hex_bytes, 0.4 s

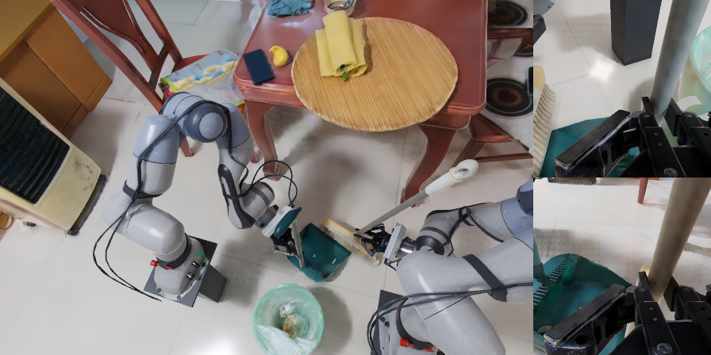R 173 1269 449, -82 29 50, 48 -12 87, 19. L -58 1228 364, 62 50 -60, -68 -3 -73, 19. Camera 1498, -13 86 50, 99 15 0

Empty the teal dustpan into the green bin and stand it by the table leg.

8586A582D8208027EFFFB8008008008018027F4FFF
